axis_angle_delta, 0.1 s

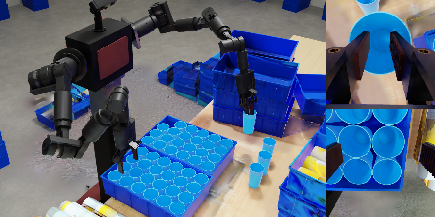R 446 -430 195, 3 1 -100, 2 -100 -1, 86. L 724 169 214, 31 -11 -94, -32 -95 1, 25. Camera 1207 -1295 1268, -46 68 -56, 83 56 0

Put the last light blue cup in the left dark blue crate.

right position: 0.0 0.0 0.0
left position: -1.8 -0.7 5.0; rotation: 0.19 -0.65 -0.73 0.6; gripper: 3.2
